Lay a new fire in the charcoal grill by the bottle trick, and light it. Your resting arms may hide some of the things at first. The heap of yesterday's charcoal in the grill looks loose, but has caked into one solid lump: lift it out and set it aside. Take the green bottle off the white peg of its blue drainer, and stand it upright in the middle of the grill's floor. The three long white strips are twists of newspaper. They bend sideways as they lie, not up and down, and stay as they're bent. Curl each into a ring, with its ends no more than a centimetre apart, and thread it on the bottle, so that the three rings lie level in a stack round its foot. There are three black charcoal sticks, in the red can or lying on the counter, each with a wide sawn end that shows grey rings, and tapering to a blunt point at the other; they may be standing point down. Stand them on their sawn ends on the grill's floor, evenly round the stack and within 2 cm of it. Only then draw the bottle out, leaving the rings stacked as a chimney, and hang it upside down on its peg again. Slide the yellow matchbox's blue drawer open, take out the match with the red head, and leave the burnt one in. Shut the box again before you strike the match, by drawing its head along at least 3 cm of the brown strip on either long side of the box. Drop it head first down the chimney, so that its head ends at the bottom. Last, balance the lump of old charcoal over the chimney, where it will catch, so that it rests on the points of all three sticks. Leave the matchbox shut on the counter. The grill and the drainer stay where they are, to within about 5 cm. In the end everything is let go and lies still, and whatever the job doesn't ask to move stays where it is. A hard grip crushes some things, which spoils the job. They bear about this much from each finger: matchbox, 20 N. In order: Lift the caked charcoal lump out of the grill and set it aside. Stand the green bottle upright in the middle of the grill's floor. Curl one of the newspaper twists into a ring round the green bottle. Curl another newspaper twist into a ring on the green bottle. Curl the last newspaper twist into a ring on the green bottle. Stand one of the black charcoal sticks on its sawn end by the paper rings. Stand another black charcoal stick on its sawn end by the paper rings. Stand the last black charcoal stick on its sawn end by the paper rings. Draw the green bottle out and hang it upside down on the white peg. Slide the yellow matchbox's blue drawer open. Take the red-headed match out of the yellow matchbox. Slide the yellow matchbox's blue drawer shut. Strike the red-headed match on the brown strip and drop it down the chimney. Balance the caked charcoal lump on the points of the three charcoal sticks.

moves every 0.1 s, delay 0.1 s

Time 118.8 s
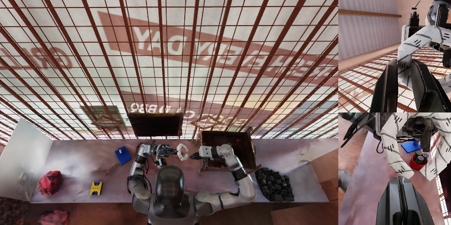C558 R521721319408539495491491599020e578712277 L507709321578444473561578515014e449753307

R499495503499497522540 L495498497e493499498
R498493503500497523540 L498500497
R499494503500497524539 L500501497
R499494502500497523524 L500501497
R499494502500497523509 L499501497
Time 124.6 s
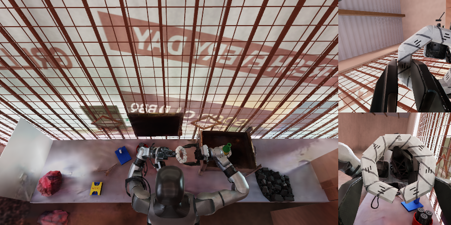C558 R512717320403482486488490599074e578727284 L506709318578443473561577515021e447755305

L501501500499501501509
hold
L498499500
hold
L490506500
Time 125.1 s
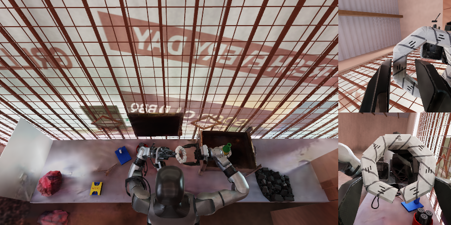C558 R511717320403483486488490599074e577727285 L506710318578444473561578514026e446755304

L481513500
R498495507494503502490 L475518500
R496492515486507503490 L475519499
R496489521479510503490 L488522504496494501500
R496490523476512502490 L500523509489489502500
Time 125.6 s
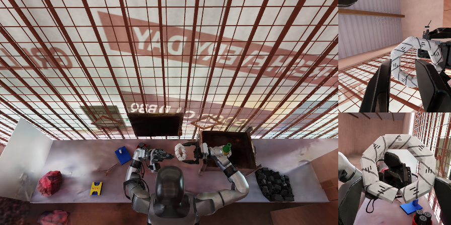C558 R510714325402478498497504600074e578725284 L498718318578442478561578511026e443759297

R503491525474515501490 L507524514483485503500
R510492526472517501490 L509526517480484504500
R516494522476516500490e504495488 L505528520476483504524
R518495517481514499490e503512492 L502529522473483504524
R523497513486513497490 L494528523470484503513
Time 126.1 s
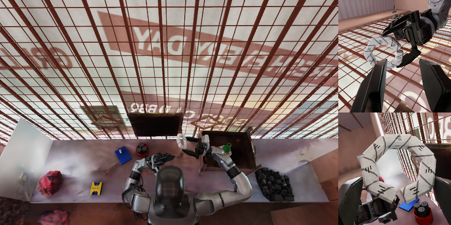C558 R515712335405483527519539590074e579723281 L500732326583447520555584495049e440765284

R527495512490514494490 L489528524469485503500
R540498511490517491490 L483528525468487503500
R551502511489520490490 L479528524467488503500
R565507509491524487490 L473527524466489503500
R571510506493525485490 L468526523466489504500
